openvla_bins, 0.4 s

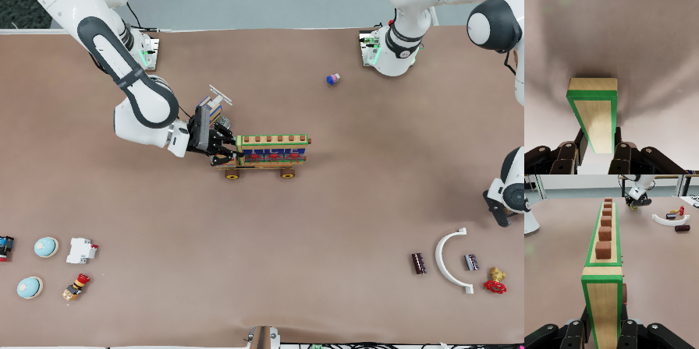R -68 -77 957, 87 16 46, 1 94 -35, 32. L 894 82 1039, 70 7 71, -26 -90 34, 31. Camera 1038, -2 -35 -94

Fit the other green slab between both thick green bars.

128 128 128 128 128 128 0 109 114 98 128 119 133 0
